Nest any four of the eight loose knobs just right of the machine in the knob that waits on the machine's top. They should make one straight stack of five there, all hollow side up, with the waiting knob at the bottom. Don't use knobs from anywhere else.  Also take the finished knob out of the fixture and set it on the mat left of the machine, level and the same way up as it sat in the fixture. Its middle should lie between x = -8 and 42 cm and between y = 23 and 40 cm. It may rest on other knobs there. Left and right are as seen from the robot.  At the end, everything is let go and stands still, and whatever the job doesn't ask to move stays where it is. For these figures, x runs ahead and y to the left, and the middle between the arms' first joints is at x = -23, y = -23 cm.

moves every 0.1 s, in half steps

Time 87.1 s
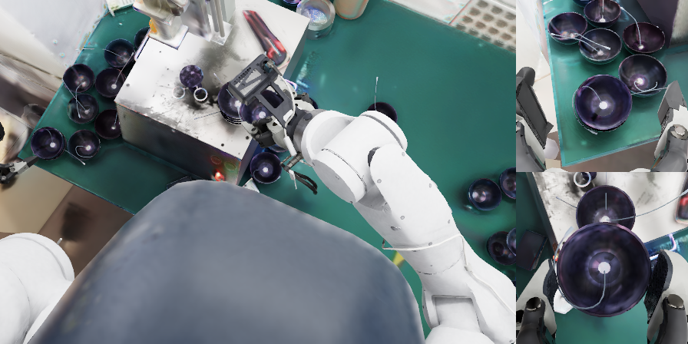C579 R503668308451572550572502569078e583659226 L374713304563530571575498434096e363633219

R478508523
R460512535
R451516544e471480538
R456514537e477478533
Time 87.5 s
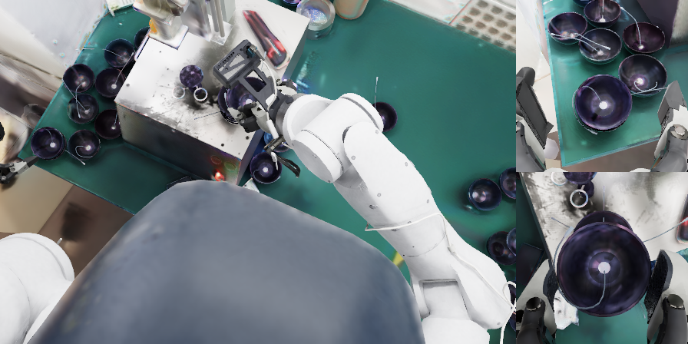C579 R496671315451572550572502569078e578658231 L374713304563530571575498434096e363633219

R472524524
R479532516
R482536509
R486530508
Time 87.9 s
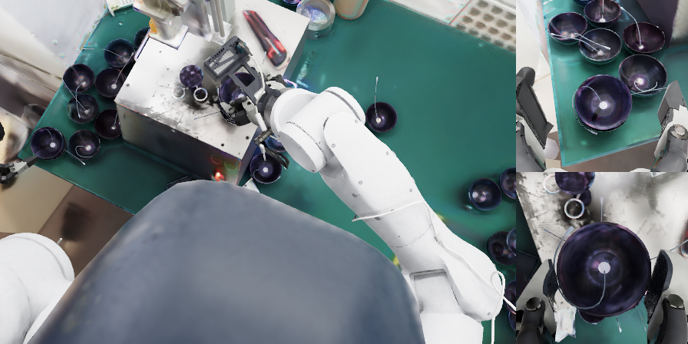C579 R493677319451572550573501569078e575658233 L374713304563530571575498434096e363633219

R487522505
R492520502
R495518498
R496516497
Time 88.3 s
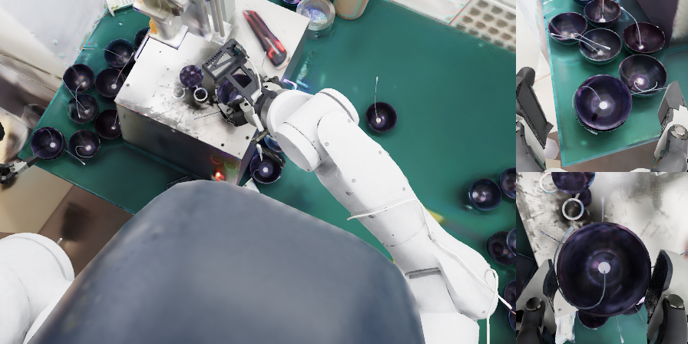C579 R491680320451572550572501569078e574659233 L374713304563530571575498434096e363633219

R496516497
R499516498
R499516498
R499508498500500500520
